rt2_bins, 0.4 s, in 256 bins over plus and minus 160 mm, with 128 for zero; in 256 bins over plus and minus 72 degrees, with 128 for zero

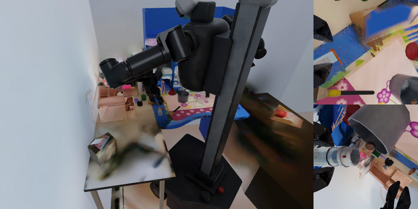R 236 -196 138, 81 57 -13, -30 59 75, 38. L 249 69 77, 7 -41 -91, -97 -23 3, 40. Camera -418 845 795, 54 -61 -58, -75 -66 0

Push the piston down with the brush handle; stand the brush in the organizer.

0 127 131 131 112 113 132 255 62 119 111 112 119 119 146
